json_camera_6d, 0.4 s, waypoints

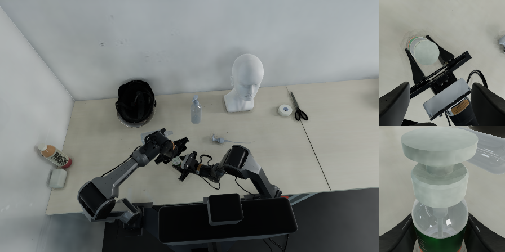R -64 188 1070, -83 -15 54, 45 -76 47, 45. L -59 122 918, 20 30 93, 81 -59 2, 61. Camera 1050, -2 -52 -85
{"right": {"position": [-0.064, 0.188, 1.070], "rotation": [-0.336, -0.632, -0.698, 0.447, -0.759, 0.473], "gripper": 0.045}, "left": {"position": [-0.059, 0.122, 0.918], "rotation": [-0.554, -0.748, 0.365, 0.807, -0.590, 0.016], "gripper": 0.061}}

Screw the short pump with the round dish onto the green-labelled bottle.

{"right": {"position": [-0.067, 0.192, 1.070], "rotation": [-0.341, -0.621, -0.706, 0.435, -0.770, 0.467], "gripper": 0.039}, "left": {"position": [-0.069, 0.126, 0.947], "rotation": [-0.625, -0.676, 0.390, 0.771, -0.612, 0.174], "gripper": 0.062}}
